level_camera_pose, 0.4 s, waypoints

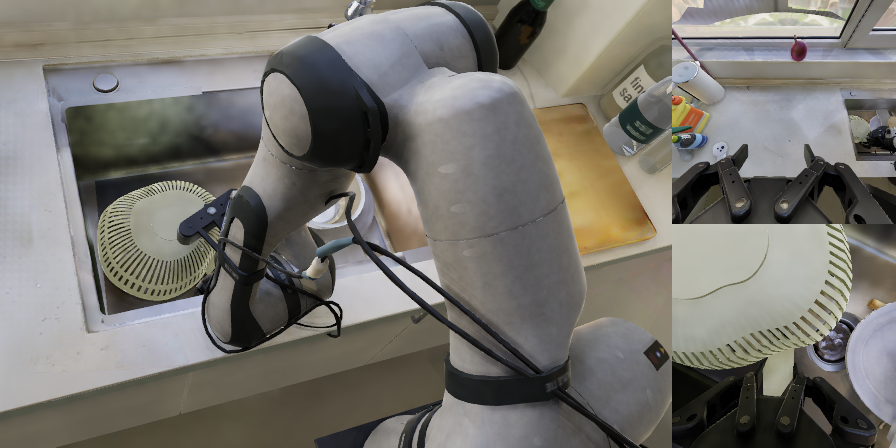R 75 1052 438, -10 99 9, 70 1 71, 50. L -502 459 198, -14 88 46, 95 -1 31, 89. Camera 1073, 23 85 47, 97 -26 0
R519763359490599509570501571050 L375615299486588546595499531089

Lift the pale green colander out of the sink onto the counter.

R519762360491599510571500571008
